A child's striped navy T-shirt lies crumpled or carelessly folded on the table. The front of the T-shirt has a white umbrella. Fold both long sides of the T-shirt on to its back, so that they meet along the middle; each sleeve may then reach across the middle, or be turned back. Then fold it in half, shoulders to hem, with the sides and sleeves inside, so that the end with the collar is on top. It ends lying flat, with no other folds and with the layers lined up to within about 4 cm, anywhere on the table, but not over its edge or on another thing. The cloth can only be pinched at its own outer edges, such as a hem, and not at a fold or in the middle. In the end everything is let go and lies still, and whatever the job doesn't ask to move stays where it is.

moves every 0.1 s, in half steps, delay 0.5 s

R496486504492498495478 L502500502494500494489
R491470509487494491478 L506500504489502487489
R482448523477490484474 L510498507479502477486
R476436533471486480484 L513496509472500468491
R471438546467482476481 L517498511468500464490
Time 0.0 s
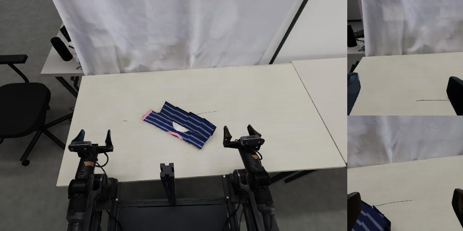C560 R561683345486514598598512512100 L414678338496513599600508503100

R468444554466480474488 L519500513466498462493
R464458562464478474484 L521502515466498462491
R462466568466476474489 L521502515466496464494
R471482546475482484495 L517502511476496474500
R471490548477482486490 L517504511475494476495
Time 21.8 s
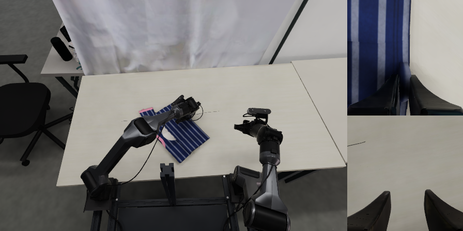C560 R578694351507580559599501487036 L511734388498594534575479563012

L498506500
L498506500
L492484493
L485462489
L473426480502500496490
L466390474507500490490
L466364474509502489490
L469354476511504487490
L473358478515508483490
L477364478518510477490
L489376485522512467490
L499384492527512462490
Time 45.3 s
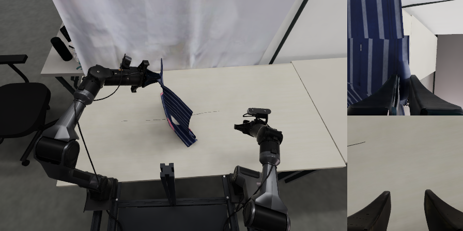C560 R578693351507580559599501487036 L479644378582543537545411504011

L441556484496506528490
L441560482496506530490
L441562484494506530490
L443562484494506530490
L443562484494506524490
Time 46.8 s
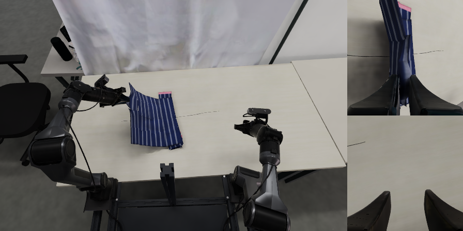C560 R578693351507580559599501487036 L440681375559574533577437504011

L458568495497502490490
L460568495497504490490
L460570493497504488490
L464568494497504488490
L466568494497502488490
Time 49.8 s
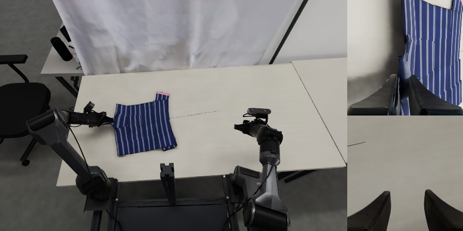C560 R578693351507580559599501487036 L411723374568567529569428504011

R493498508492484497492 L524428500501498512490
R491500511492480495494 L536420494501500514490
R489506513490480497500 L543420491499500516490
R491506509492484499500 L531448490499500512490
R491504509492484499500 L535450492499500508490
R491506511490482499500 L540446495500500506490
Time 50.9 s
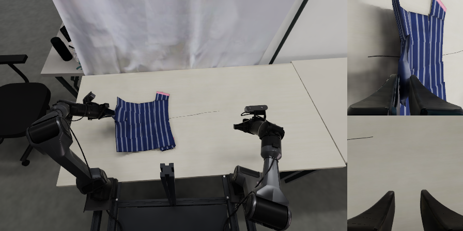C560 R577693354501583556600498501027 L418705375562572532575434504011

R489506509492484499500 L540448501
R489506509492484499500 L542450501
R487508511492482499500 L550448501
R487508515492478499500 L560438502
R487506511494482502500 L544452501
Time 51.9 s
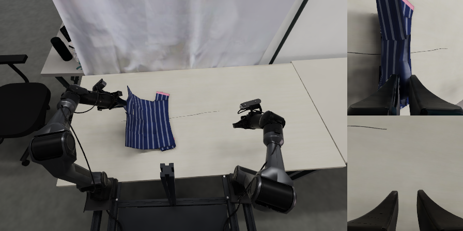C560 R574696359492587548597496524019 L438683375561573531575435505011

R487508513494480502500 L554448502505498486490
R485510515494476502500 L568436504505498480490
R487508509496482504500 L552446503505498484490
R485508509496482504495 L552446503505498482490
R485508513496480504495 L560442504505498480490
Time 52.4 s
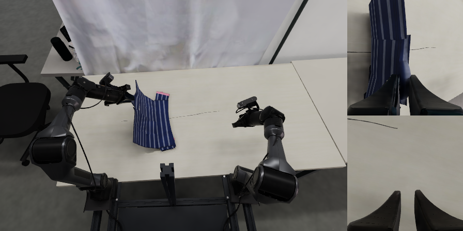C560 R572698361486589544593497536014 L449675375562572531574433506011

R485510515496478504500 L572434505506498476490
R487508511496482504500 L554448505507498482490
R487508511496482504500 L552448509507496486490
R487510511496480504500 L557446512507494488490
R485510515496476504500 L571440511505494488490
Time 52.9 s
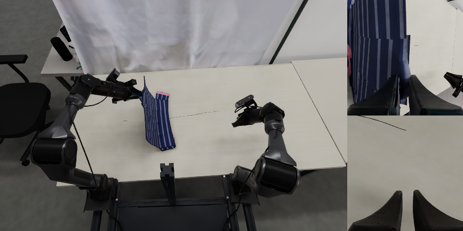C560 R571699364480590540588498548009 L460667375570565530567426506011

R487508509498482504500 L553456511505494490490
R487508511498482504500 L553456511503494490490
R485510511498480504500 L557454514505496488490
R485512515498476506500 L569444513505496486490
R487508509498482506500 L551458511505494490490
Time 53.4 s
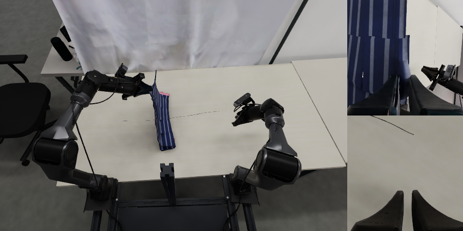C560 R569701367475590536581500558008 L473657375577557530559419504011

R485508509498482506492 L555456512505494488490
R485510511498480506492 L561454514505494488490
R485512515500478506500 L571448515505496486490
R487510511500482506500 L553458511505496488490
R487510511500482506500 L555462512505496490490
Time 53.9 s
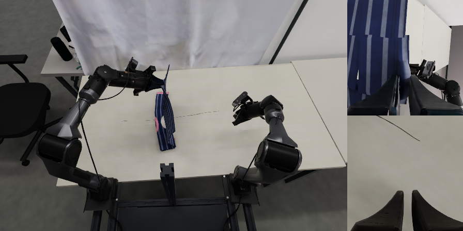C560 R568703370469589533573501568008 L485648375580551530553415504011

R485510511500480506500 L563460512505496492490
R485512513500478506500 L577454513505496490490
R487508509500482506500 L555464512507494492490
R485510509499482508500 L557466512507496492490
R485510511499482508500 L559466512507496492490
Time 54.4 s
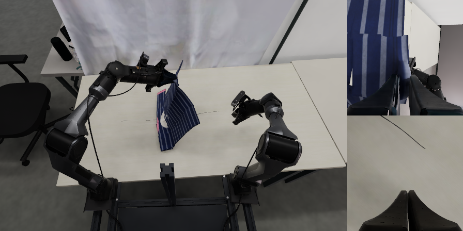C560 R566705372464588529565501576000 L498641376584546530546412505011

R485510511501482508500 L563464512505496490490
R487508509502484506500 L555466510505496490490
R490506505500488506500 L539470511507494492490
R490506503500490506500 L531474510506494494490
R490504501498490506500 L527474510506494494490
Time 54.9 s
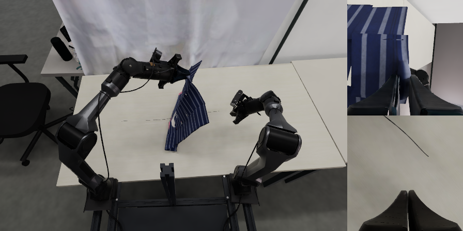C560 R565707375459587526556502583000 L511637377586543529543410505011

R490504501498490506500 L525474510506496494490
R492504501498492506500 L521476509506496494490
R492504501500492506500 L520476507506496494490
R492502501500492506500 L520476505506496496490
R492502501500492504500 L520476505506496496490
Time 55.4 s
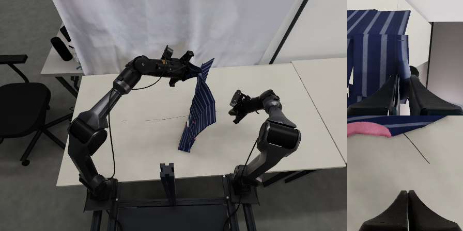C560 R563709377455586524548501588000 L521634377587541528541409505011

R492502499498494504500 L518478503506496496490
R492502499498496504500 L512482501506498496490
R492500497498496504500 L508484501506498496490
R490500497498496504500 L504482502506498496490
R490500497498496504500 L502482502506498496490
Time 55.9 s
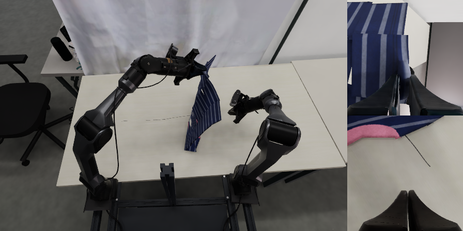C560 R563710378453585523545501589000 L525633378587540528540409505011

R492500497498496504500 L502482502506498496490
R492500497 L502482500506498496490
R494500498 L502482500506498496490
R496500498 L502484502504498496490
L500486502
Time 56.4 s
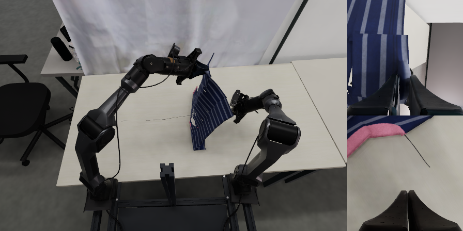C560 R563710378453585523544500590000 L526633379587540529540409505011

L498490502
L498496502
hold
hold
hold
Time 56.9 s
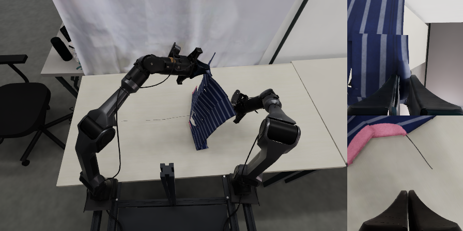C560 R562710378451585522543502590000 L527632378587539529539408504011

hold
hold
hold
hold
hold
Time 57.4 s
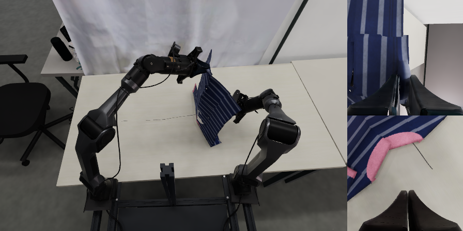C560 R562710378451585521543502590000 L527631379588538530538408504011

hold
hold
hold
hold
hold
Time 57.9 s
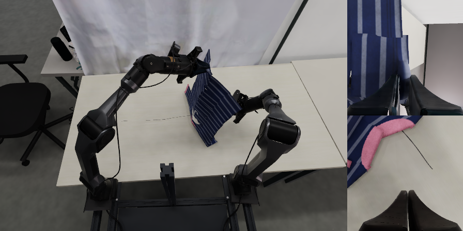C560 R562710378451585521543502590000 L527630379588538530538408504011

hold
hold
hold
hold
hold
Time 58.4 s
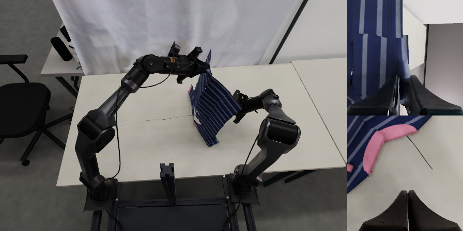C560 R562710378451585521543502590000 L527631379588538530538408504011

hold
hold
hold
hold
hold
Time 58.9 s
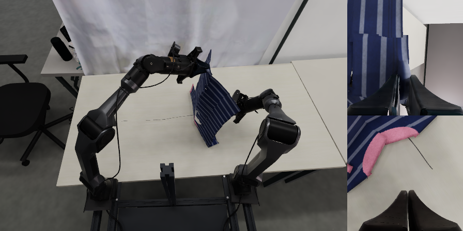C560 R562710378451585521543502590000 L527631379588538530539408503011

hold
hold
hold
hold
hold
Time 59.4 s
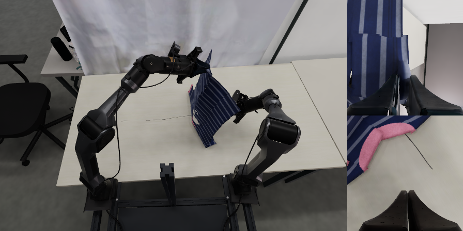C560 R562710378451585521543502590000 L527631379588538530539408503011

hold
hold
hold
hold
hold
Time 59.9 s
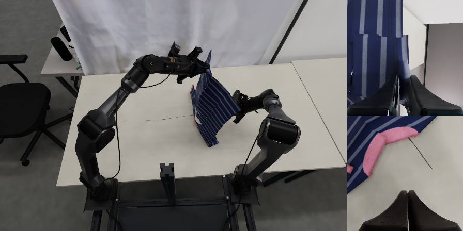C560 R562710378451585521543502590000 L527631379588538530538408504011

hold
hold
hold
hold
hold
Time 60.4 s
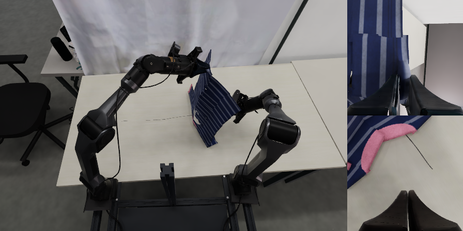C560 R562710378451585521543502590000 L527631379588538530538408504011

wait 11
R482504507
R465510512
R443520520
R430528526
R440524522498506500500
R440526522498506500500
R436530524500506500500
R444528522
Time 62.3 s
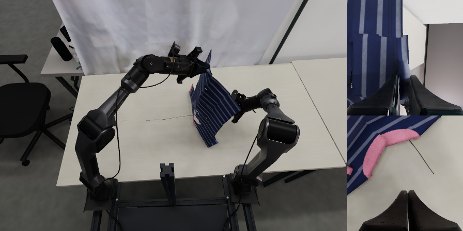C560 R559711379451584521541501591000 L527631379588538530538408504011

R449528521
R455528519
R461528517
R467522518
R477514515
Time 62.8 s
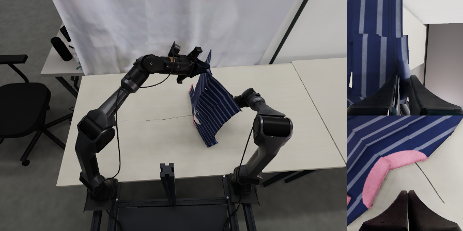C560 R545716383451585520541502591000 L527631379588538530538408504011

R483512515
R487512515
R489512513
R489512513
R489512513
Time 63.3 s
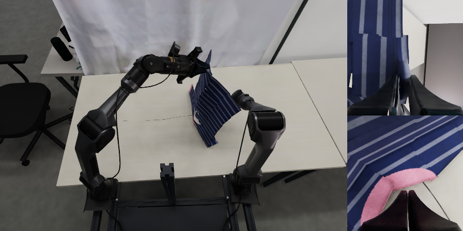C560 R536722385451585520541502591000 L527631379588538530538408504011

R489512511
R491510511
R495504510
R499502508
R499498508
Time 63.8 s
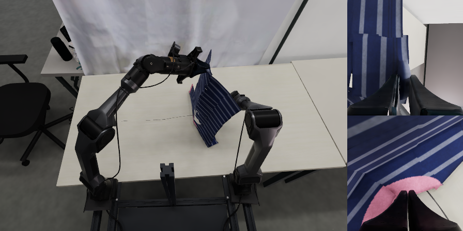C560 R533725386451585520543503590000 L527631379588538530538408504011

R499498508
R499500508
R501500508
R502498506
R500498504
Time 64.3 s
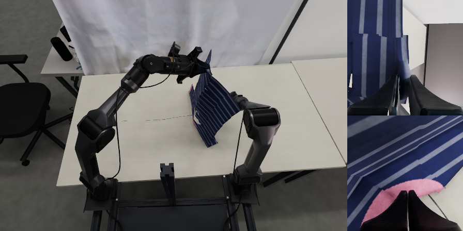C560 R532726387451585520543503590000 L527631379588538530538408504011

hold
R500504502
R500510502
R500512500
R500516500
R500518498
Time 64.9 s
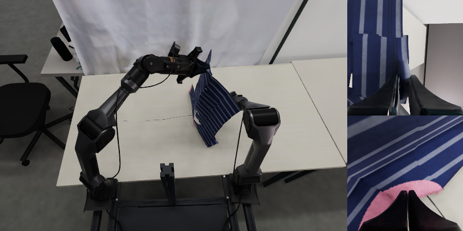C560 R532726387452585521543502590000 L527631379588538530538408504011

R500518496
R500518494
R501522492
R501520490
R501522490
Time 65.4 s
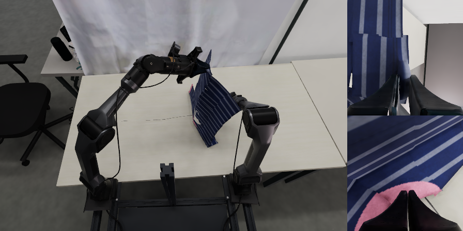C560 R532728388452585522543501590000 L527631379588538530538408504011

R501522490
R501520490
R501520490
R499522490
R499520490
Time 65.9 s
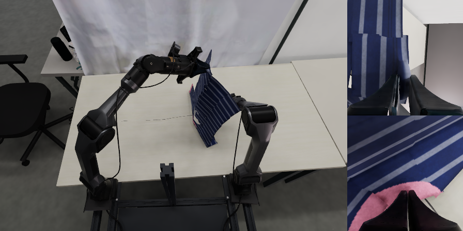C560 R532731389452584523543501590000 L527631379588538530538408504011

R501522490
R501526488
R500500500500500500500
R500500500
hold
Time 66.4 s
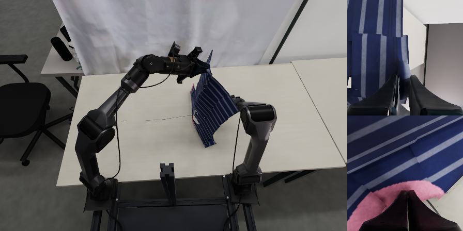C560 R531733389451584523543500590000 L527631379588538530538408504011

R500504496
R500504496
R502504496
R502504496
R500504496
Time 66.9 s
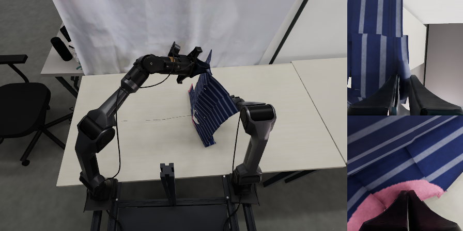C560 R531733390451583525543499590000 L527631379588538530538408504011

R500504496
R500502496
R500502496
R500508498
R500514498
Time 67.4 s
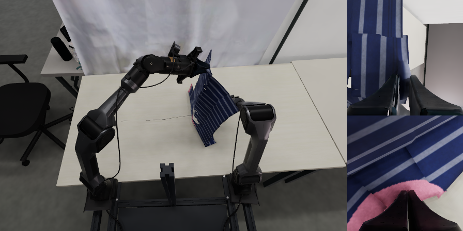C560 R531733390451584524543499590000 L527631379588538530538408504011

R500512498 L480500499
R500512498 L462500498502498500490
R502512494 L436502498
R503510490 L422500501
R503512490 L434498504502496498490
R503512488 L434502502
R503512486 L428508499502498500490
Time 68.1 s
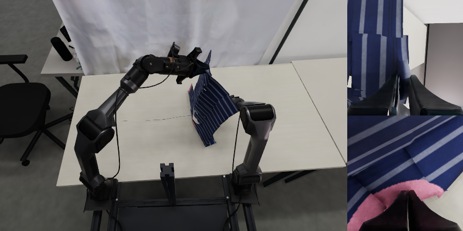C560 R531733390451584524544499590000 L526631378588538530539408504011

R503512484 L422510495
R503512482 L416514495502500502490
R503512480 L416518493502500504490
R503512480 L420520493
R503512480 L422528493500500506490
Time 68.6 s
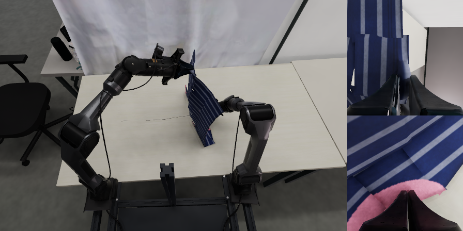C560 R531733390450583525544499590000 L511632378587537532538408504011

R503512480 L424534493499502508490
R503512480 L426536491499502510490
R503510480 L426540491499502508490
R505510480 L426544491499502508490
R505512480 L430544491499502508490
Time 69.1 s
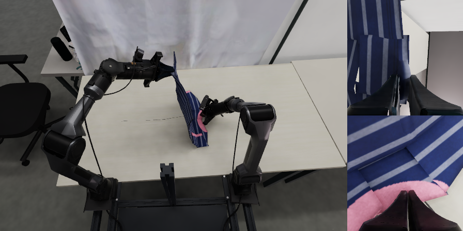C560 R530733389450583525544499590000 L493634378585538535540408504011

R505512480 L432548492499504514490
R505510480 L432552492499504518490
R505510480 L434554492499504522490
R505510480 L434562492498504530490
R505510480 L435566490496504536490
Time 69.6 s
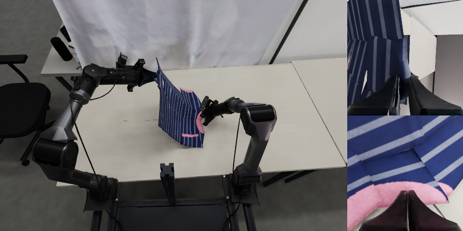C560 R530733388450583525544500590000 L476642378582543537545411504011

R505510482 L443562490496504534490
R503510482 L445568490494504532490
R503510482 L445572490494504530490
R503510482 L444574492494504530490
R505510480 L444578492493506522490
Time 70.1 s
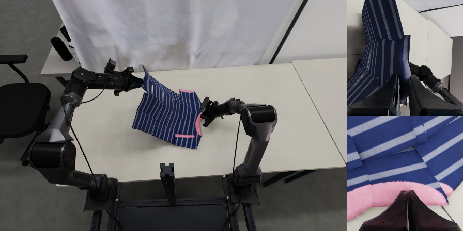C560 R531733386450583525544500590000 L462652378575554538557418504011

R505510480 L446582495493506516490
R505510480 L448584497493504510490
R505510482 L454590499494504506490
R505510482 L456590501494504500490
R505510482 L462588504494504496490
